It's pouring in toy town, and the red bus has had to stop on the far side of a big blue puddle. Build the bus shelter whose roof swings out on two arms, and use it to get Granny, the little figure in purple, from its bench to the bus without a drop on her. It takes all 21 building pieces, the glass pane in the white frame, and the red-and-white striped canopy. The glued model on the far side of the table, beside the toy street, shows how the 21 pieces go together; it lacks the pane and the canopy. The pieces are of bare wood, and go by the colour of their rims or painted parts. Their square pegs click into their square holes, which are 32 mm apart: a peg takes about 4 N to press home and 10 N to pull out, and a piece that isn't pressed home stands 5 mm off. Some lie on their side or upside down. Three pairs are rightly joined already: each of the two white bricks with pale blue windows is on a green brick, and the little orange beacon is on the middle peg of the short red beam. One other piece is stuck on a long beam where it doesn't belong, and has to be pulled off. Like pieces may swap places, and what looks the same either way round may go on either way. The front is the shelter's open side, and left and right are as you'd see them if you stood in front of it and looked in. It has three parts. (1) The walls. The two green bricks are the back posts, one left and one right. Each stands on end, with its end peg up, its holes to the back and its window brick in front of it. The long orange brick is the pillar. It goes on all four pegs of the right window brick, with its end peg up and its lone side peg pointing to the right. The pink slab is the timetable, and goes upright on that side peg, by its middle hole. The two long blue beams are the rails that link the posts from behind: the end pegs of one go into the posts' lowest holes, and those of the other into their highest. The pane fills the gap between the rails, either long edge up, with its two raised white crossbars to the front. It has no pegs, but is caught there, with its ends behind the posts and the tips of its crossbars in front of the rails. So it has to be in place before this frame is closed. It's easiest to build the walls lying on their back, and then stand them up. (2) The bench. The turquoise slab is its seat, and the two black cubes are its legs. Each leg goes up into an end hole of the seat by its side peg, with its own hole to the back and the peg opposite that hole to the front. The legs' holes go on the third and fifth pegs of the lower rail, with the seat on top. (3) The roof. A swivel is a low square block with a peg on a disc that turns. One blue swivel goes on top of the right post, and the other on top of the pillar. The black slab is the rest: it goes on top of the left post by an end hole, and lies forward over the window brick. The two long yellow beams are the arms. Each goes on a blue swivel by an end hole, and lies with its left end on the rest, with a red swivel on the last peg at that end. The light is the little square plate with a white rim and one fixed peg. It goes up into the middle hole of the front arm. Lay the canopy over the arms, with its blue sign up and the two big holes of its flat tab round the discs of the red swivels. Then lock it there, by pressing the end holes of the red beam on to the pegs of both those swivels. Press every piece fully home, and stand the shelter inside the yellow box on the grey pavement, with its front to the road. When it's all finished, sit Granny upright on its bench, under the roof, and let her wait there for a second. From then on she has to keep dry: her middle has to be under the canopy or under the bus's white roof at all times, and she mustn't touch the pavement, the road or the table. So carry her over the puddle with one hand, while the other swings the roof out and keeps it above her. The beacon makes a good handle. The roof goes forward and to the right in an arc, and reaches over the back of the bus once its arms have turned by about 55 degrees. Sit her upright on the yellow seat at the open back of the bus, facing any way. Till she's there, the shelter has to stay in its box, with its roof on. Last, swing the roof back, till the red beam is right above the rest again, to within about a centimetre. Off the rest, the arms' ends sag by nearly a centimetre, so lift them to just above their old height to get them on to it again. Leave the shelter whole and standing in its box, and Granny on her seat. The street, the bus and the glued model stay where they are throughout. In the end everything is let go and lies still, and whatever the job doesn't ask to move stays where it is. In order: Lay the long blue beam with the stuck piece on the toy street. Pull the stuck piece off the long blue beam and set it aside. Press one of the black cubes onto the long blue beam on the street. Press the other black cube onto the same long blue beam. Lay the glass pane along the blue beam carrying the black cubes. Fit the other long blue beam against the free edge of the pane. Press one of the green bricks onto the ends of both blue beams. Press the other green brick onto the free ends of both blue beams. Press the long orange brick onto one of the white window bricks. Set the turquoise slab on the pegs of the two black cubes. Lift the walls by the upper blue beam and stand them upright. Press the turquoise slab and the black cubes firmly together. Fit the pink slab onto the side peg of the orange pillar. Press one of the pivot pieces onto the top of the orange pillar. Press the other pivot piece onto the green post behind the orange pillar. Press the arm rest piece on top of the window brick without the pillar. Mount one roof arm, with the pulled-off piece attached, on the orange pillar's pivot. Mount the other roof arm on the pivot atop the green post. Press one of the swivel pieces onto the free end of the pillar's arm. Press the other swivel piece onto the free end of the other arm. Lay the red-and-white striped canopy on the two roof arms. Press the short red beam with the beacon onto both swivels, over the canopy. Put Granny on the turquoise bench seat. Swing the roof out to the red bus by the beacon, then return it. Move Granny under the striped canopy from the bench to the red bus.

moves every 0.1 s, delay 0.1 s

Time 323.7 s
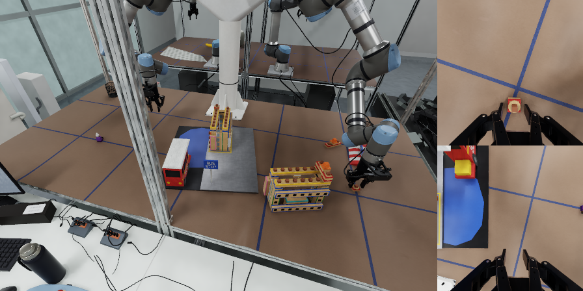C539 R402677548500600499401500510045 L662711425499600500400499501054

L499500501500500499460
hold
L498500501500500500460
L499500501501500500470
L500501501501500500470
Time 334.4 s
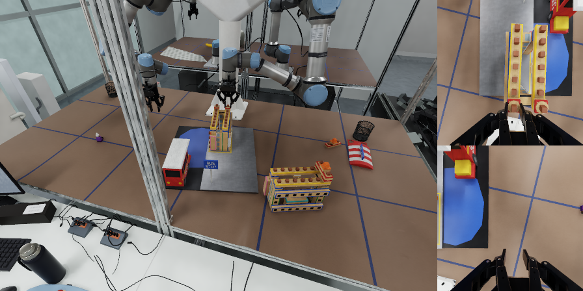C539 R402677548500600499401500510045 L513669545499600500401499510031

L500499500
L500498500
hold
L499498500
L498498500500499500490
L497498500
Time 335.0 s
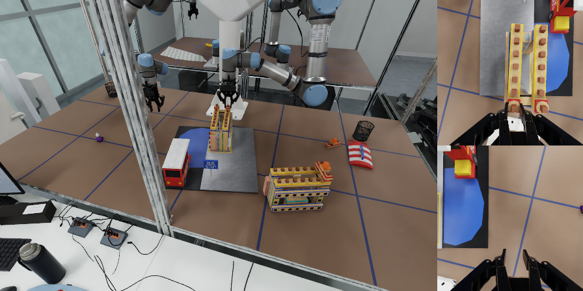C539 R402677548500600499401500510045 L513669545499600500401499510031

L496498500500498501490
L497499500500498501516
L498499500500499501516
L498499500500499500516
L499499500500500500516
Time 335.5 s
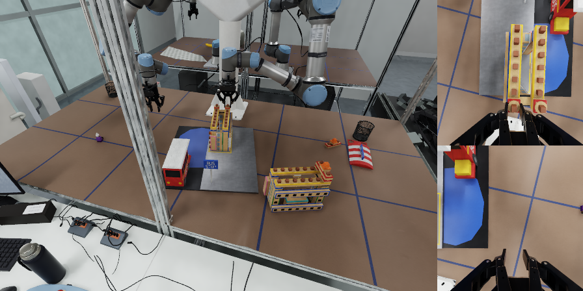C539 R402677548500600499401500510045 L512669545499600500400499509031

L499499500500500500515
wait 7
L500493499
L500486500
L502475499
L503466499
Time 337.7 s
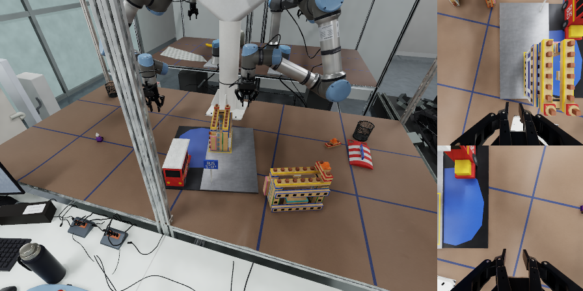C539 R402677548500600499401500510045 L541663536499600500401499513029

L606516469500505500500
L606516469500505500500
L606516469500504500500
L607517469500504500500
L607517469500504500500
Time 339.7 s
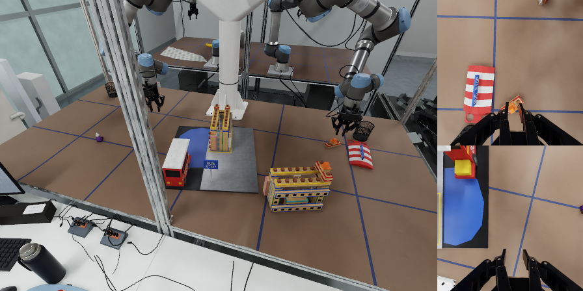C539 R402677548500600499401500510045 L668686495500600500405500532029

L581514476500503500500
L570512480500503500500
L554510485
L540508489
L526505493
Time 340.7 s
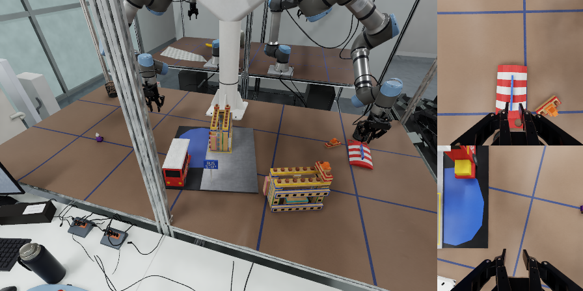C539 R402677548500600499401500510045 L697691486500600500407500536029

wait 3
L500506500
L501511500
L501521500
L502528500
L502528500
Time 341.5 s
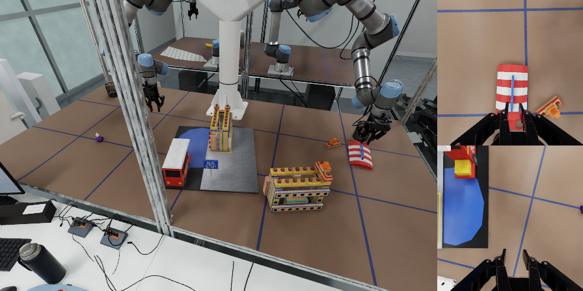C539 R402677548500600499401500510045 L697694486500600500407500536029

L501526500
L501522500
L500518500
L500515500
L500513500
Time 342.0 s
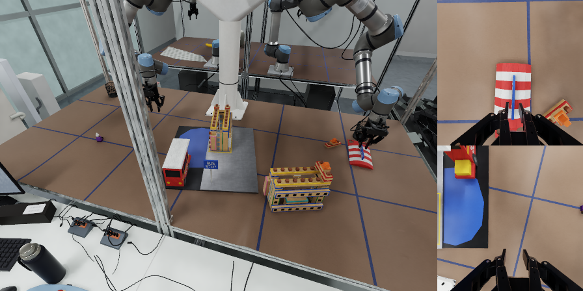C539 R402677548500600499401500510045 L698701486500600500407500536029

L500510500
L500508500
L500504500500500500472
L500501500500500500472
L500500500500500500472
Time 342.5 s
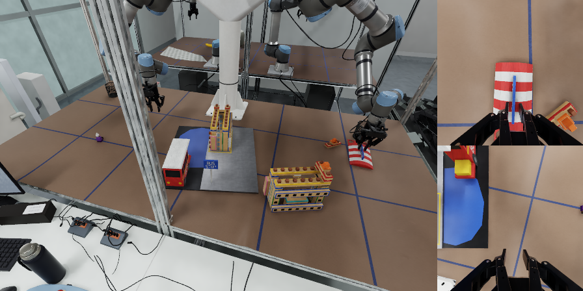C539 R402677548500600499401500510045 L698704486500600500407500536029

hold
L500499500500500500483
L500499500500500500494
L500499500500500500494
L499499500500500500494
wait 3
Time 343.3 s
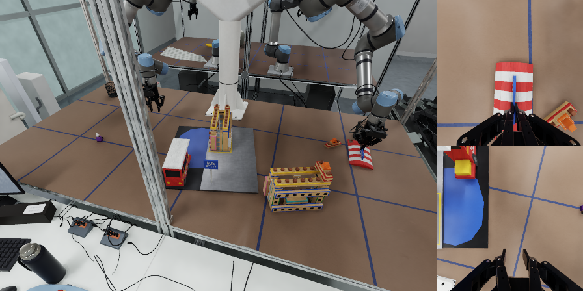C539 R402677548500600499401500510045 L698704486500600500407500536006

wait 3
L501494500
L500487500
L494475501
L489466501
L474458503
L461453505500499500495
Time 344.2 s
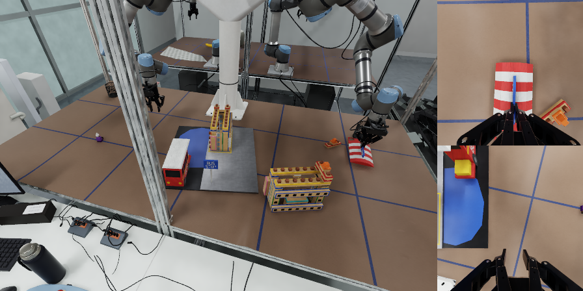C539 R402677548500600499401500510045 L697699487500600500407500536006

L445446507
L434440509500498500495
L426435510500497500495
L421432511500497500495
L418430511500497500495
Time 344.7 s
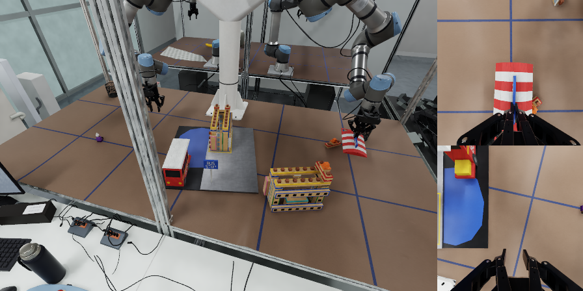C539 R402677548500600499401500510045 L680682489500600500406500535006

L417430512500497500495
L416430512
L415430512500497501495
L412435512500497501495
L409440513500497500495
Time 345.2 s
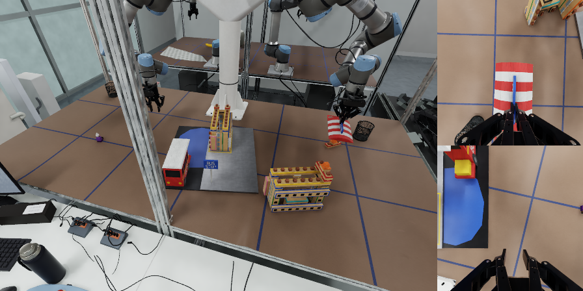C539 R402677548500600499401500510045 L655662492500600500405500531006

L404452514500497500495
L400462514500497500495
L396475515500496500495
L393485515500496500495
L392492515500496500495
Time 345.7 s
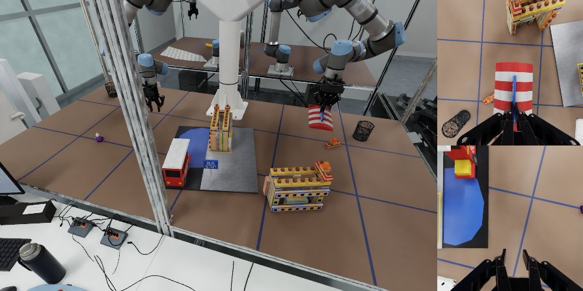C539 R402677548500600499401500510045 L627648496500600500404500528006

L391496516500496500495
L390497516500497500495
L390498516500497500495
L390498516500497501495
L390499516500496501495
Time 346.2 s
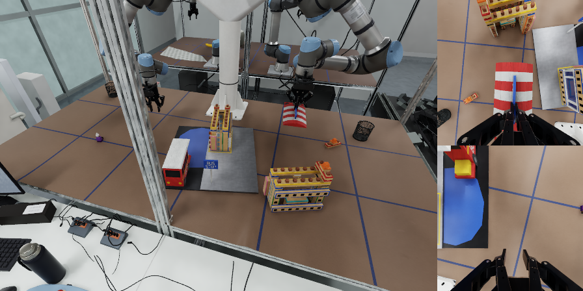C539 R402677548500600499401500510045 L594646500500600501403500524006

L390500515500496500495
L390500515500496500495
L390500515500496500495
L390499516500496500495
L390499516500496500495
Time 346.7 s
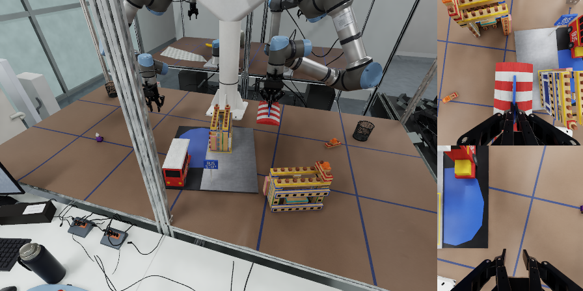C539 R402677548500600499401500510045 L561646505500600500402500521006

L390499516500496500495
L390499516500496500495
L390499515500496500495
L389499515500496500495
L389499515500496500495
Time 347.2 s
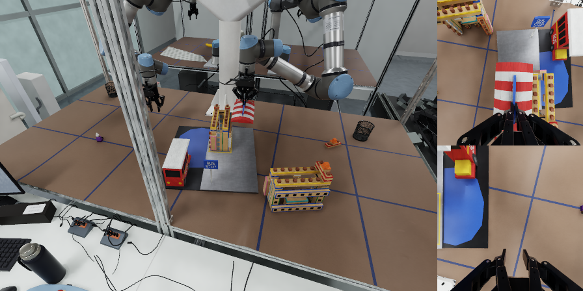C539 R402677548500600499401500510045 L529646510500600500401499516006

L389499516500496500495
L390499516500497500495
L390499516500497500495
L389498516500497500495
L393500515500497500495
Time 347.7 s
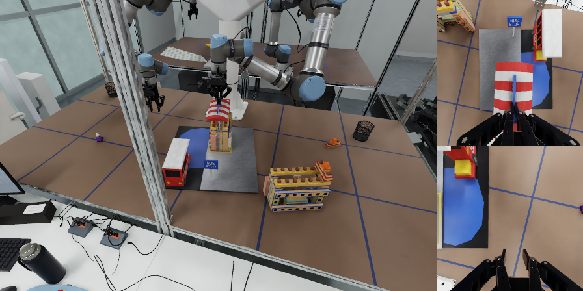C539 R402677548500600499401500510045 L496647514500600500401500513006

L397502514500496500495
L410510513500497500495
L421518511
L437533509
L450546508500498500495
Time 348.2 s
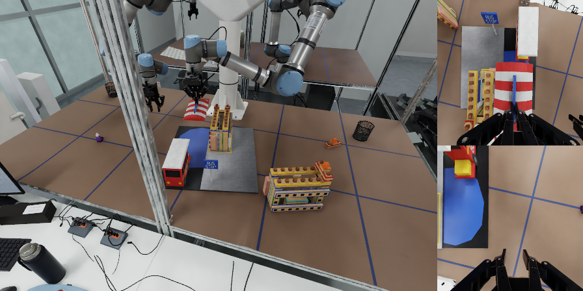C539 R402677548500600499401500510045 L468649518500600500400500509006

L466564506
L478579504
L487590503
L494599502
L498596501
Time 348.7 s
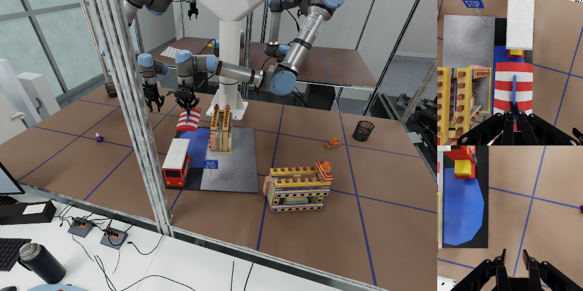C539 R402677548500600499401500510045 L457668520500600500400500508006

L500591501
L500578501
L501567501
L501552500
L501540500
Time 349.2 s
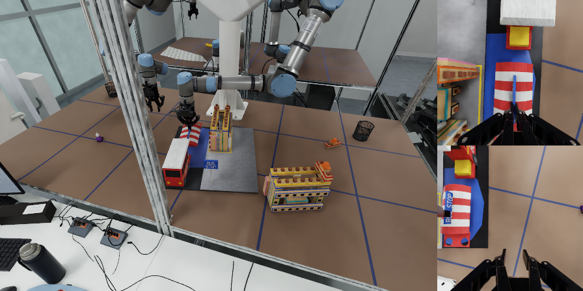C539 R402677548500600499401500510045 L457693520500600500400500508006

L501526500
L501516500
L500509500
L500505500
L500503501
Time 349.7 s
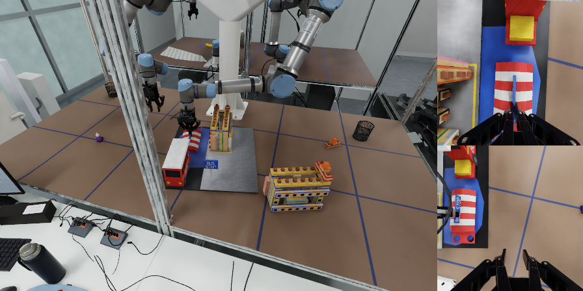C539 R402677548500600499401500510045 L457701520500600500400500508006

L500502501
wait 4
L500500500
L500501499
L500502499
L500502499
L500503499
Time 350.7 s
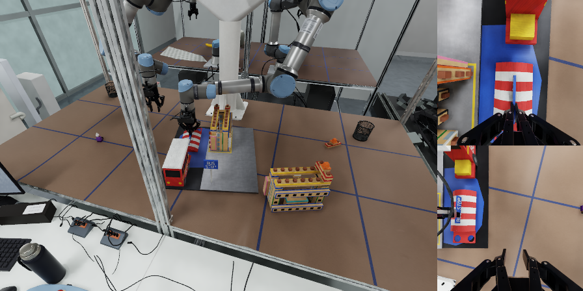C539 R402677548500600499401500510045 L457702520500600500400500508006

L500502500
L500503500
L500502500
L500503500
L500503500
L500500500
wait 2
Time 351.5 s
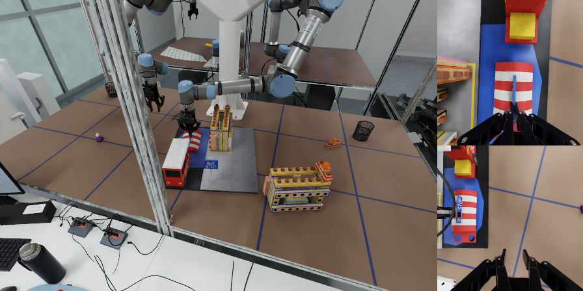C539 R402677548500600499401500510045 L457702520500600500400500508006

L501498500
L502497500
L502496500
L501497500
L501498500
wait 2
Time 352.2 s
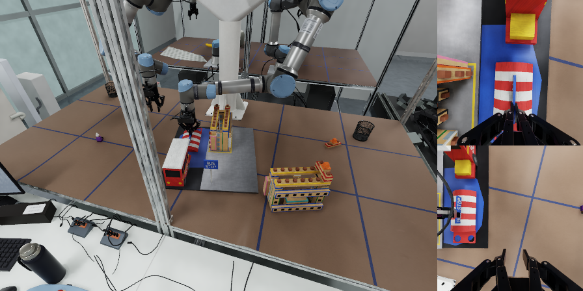C539 R402677548500600499401500510045 L457702520500600500400500508006

hold
R502500499500503499483 L501500499500500500515
R504501498500506499483 L501500499500500500515
R509502496500514498483 L501500499500500500515
R513503493500521497490 L500500499500500500515
R519505491500531496493 L500493499500500500509
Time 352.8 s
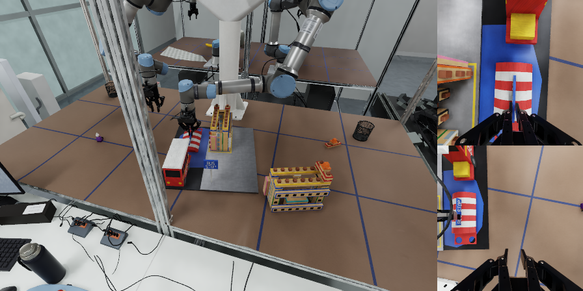C539 R403677548501600499401501515031 L457702520500600501400500508017

R525506489500538495500 L500487499
R530507487500545494500 L501472500
R533508486500550493500 L502459500
R535509485500554492500 L508444500500503500533
R536509485500555492500 L515433499500506500533
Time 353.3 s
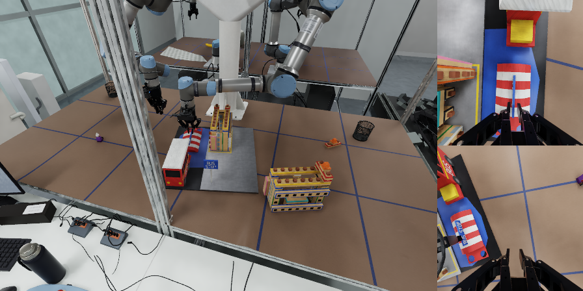C539 R410679544505600498415506553028 L457696520500600501400500508021

R536509484500556492500 L523420499500509500533
R536509484500557492500 L530412499500512500533
R536509484499557493500 L535406499500513500523
R536509484499557493500 L539403499500515500508
R536509484499557493500 L544410499500517500500
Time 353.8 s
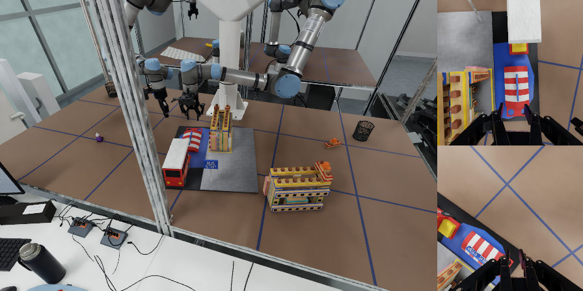C539 R421682540510599492460511591028 L464672519500600501401500517054

R536509484499557492500 L548418499500518500500
R536509483499557492500 L555435499500521500500
R536509483500557492500 L561449498500524500500
R536509483500557492500 L572467498500529500500
R536509484500557492500 L582480497500533500500
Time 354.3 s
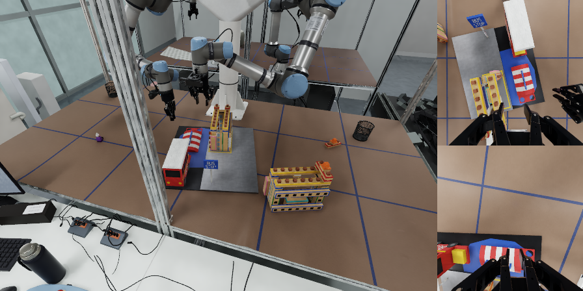C539 R431684535511598485519513597028 L479649519500600501407500537054

R536509484499557492500 L592489497500535500500
R536509484499557492500 L599494497500537500500
R536509484499557492500 L604497497500534500500
R536509484499557492500 L606498497500531500500
R535509485499556493500 L607499497500527500500
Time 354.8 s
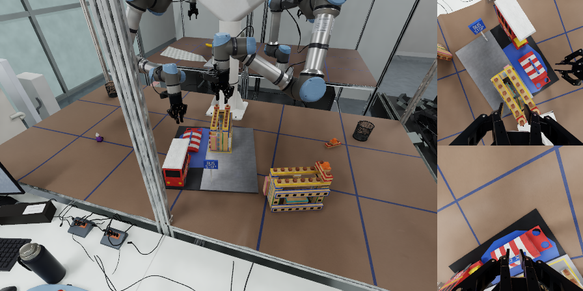C539 R442687530508597478571510570028 L506646517500600501426500567054

R534509485500555493500 L608499497500523500500
R532508486500551493500 L608499497500520500500
R529508487500547494500 L609499497500518500500
R525507489500540495500 L608498497500518501500
R522506491500534496500 L608498497500517501500
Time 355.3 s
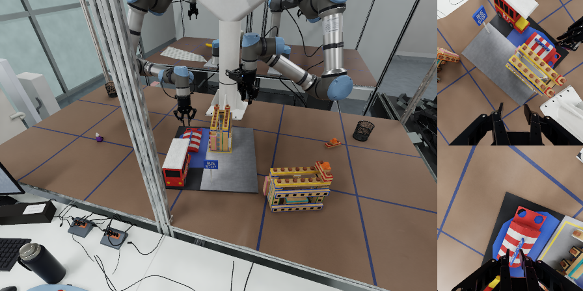C539 R452689525502597475598504522028 L539646516500600501444500583054

R517504493500526497500 L608499497500517501500
R513503495499520497500 L608500497500517501500
R508502497499513498500 L607505497499515501500
R505502499500508499500 L606510497499514502500
R503501500500504500500 L604520497498511503500
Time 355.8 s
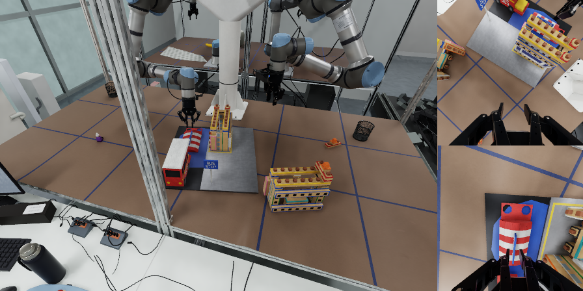C539 R456690523499597474600500495028 L572646514500600500459499591054

R502501500 L602528497498508504500
L599538498498505505500
L597544498498503506500
L596550498497501507500
L596552498497501507500
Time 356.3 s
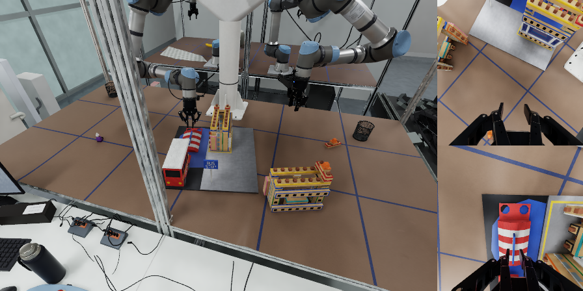C539 R457691523498597474600500492028 L602655513495600499467500594054

L596554498497500508500
L596555498497500508500
L597555498497500508500
L597555498498500508500
L596554498498500507500
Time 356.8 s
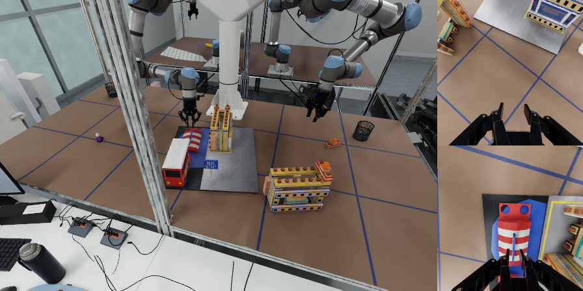C539 R457691523498597474600501493028 L629672511487599495467500594054

L596554498498500507500
L590551498498500507500
L584547498498500506500
L572541499498500506500
L562535499498500505500
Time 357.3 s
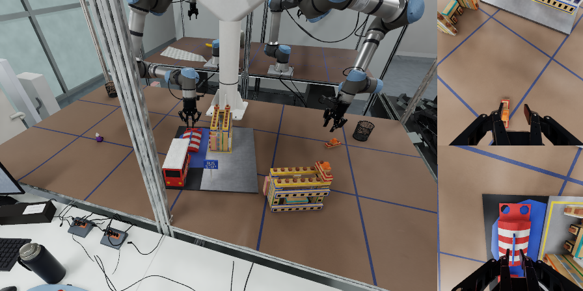C539 R457691523498597475600501493028 L657687510479598493467500595054

L547527499498500504500
L534520499499500503500
L521513499
L512508499
L506505500
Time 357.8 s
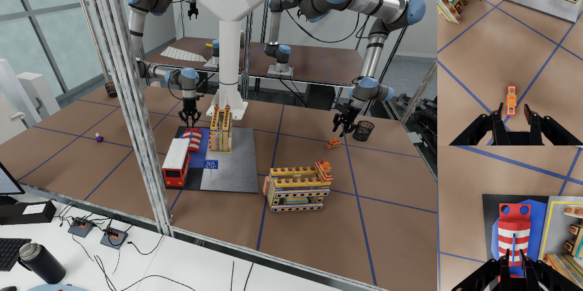C539 R457691523498597475600500493028 L670695510476597492467500594054

L503503500
L501502500
hold
hold
hold
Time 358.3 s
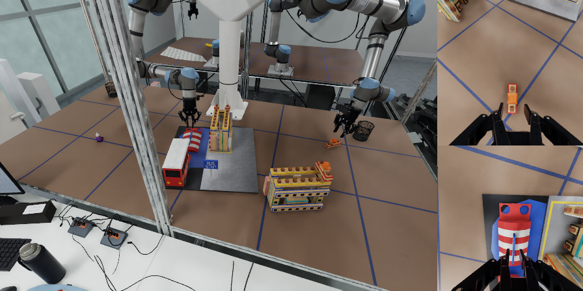C539 R457691523498597474600500493028 L672696510475597492467500594054

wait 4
R500505497
R500510494
R500518491
R501524489
R501524490
R501522491
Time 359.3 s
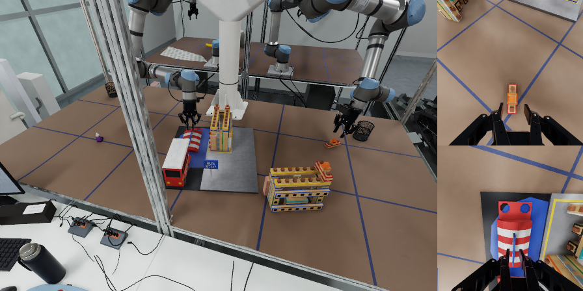C539 R457694521498597474600501493028 L672696510475597492467500594054

R500519493
R500517495
R500515496
R500513497
R501510497
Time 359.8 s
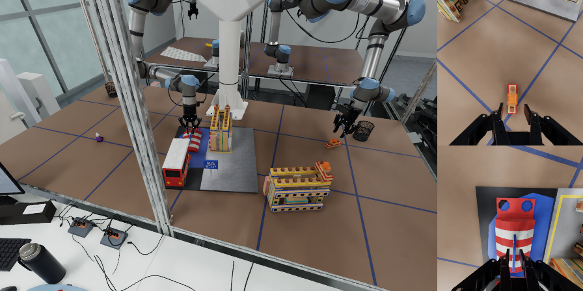C539 R457699519498597474600501493028 L671696510475597492467500594054

R501508498
R501504499500499499472
R501502500500499499472
R501500501500499499472
hold
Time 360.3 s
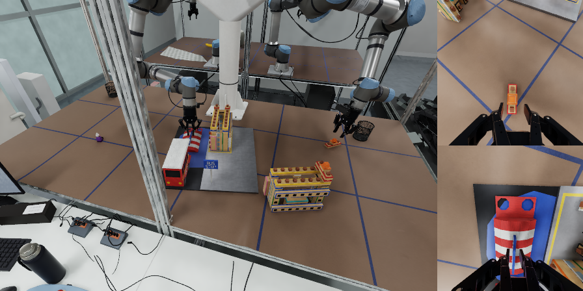C539 R457701518498597474600500493022 L671696510475597492467500594054

R499501501500500500482
R499500501500500500493
R500501501500500500494
R500501500500500500494
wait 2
R500494500
R500487500
R501472500
R502457499
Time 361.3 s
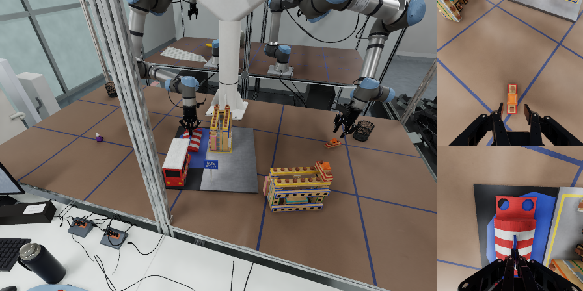C539 R457700519499597474600500493006 L671696510475597492467500594054

R506438498
R511423496
R514410496
R516401495
R517398495
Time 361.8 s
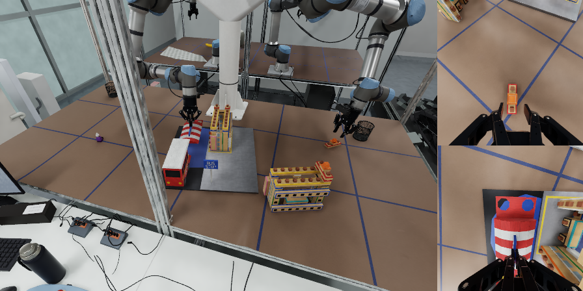C539 R459682518498597474600500493006 L671696510475597492467500594054

R517397495
R521407494
R524417493500501500494
R534434491
R543447488
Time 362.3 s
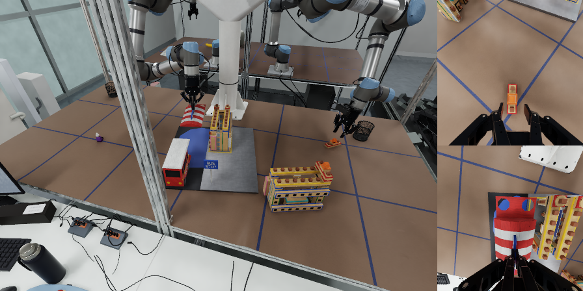C539 R465654516498597474600500493006 L671696510475597492467500594054

R557464484
R569477480500501501494
R574494479
R576506479
R567516482500501501494
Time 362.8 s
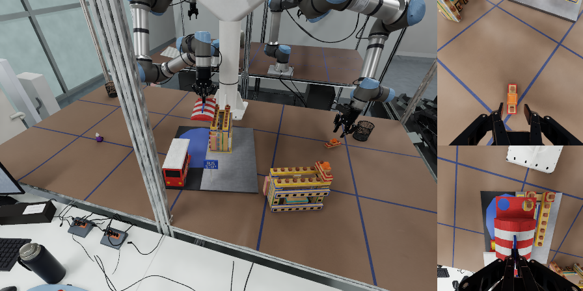C539 R482644511498597474600500492006 L671696510475597492467500594054

R558523485
R544522489
R532520492
R521514495
R513508497
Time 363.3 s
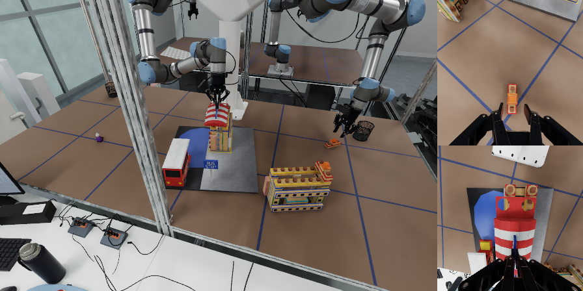C539 R498650506497597474600501491006 L671696510475597492467500594054

R508504499
R505501499
R503500500
R502499500
hold
